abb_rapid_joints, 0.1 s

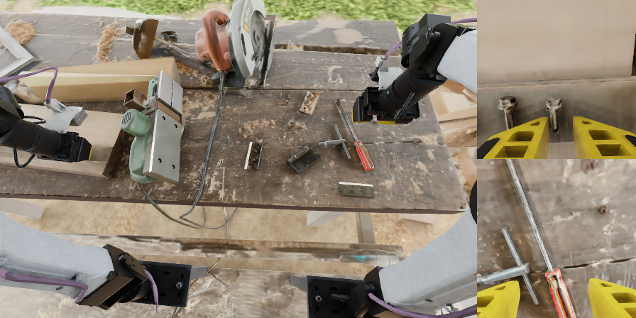R joints -8 110 84 -54 -1 -6, 396 -279 83, 18 0 -98, -2 -100 0, 50. L joints 42 103 67 -46 11 44, 278 439 51, 24 -5 -97, -6 -100 4, 17. Camera 52 3 556, 42 7 -91, 8 -100 -4
T_ROB_R: MoveAbsJ [-7.5,109.5,84.2,-54.1,-1.2,-6.2], vmax, fine, tool0;
T_ROB_R: g_MoveTo 49.6;
T_ROB_L: MoveAbsJ [42.2,103.0,67.2,-46.1,11.4,44.5], vmax, fine, tool0;
T_ROB_L: g_MoveTo 17.2;

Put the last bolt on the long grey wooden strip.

T_ROB_R: g_MoveTo 50.2;
T_ROB_L: MoveAbsJ [42.6,100.8,72.5,-56.7,11.7,45.4], vmax, fine, tool0;
T_ROB_L: g_MoveTo 28.9;
